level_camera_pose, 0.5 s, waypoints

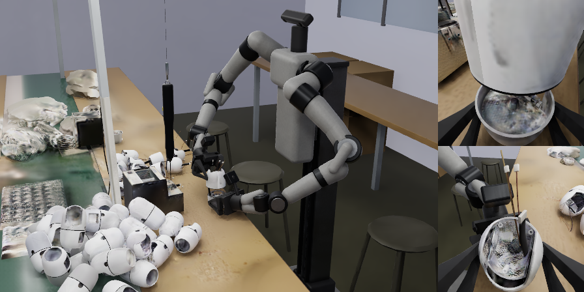R -14 738 1714, 44 32 -84, -88 -1 -47, 67. L -5 827 1699, -69 24 69, 71 0 71, 69. Camera 857, 0 34 94, 100 0 0
R496684679544532416412499453067 L499707675431524569571500571069

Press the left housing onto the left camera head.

R497686677544533416412499453057 L499707675431524569571500571060
